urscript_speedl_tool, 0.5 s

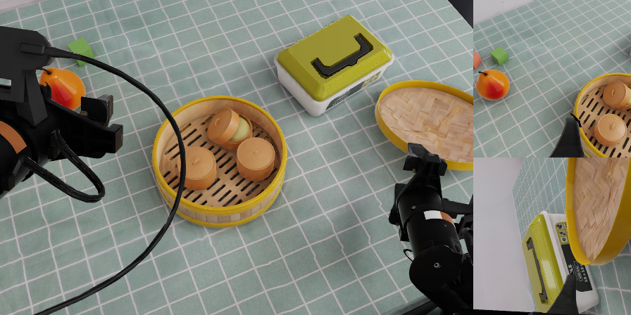R 263 678 362, 11 43 90, -5 90 -43, 69. L -161 413 298, 15 60 79, 98 0 -18, 59. Camera 772, 0 87 49, 100 0 0

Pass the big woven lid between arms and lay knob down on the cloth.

halt
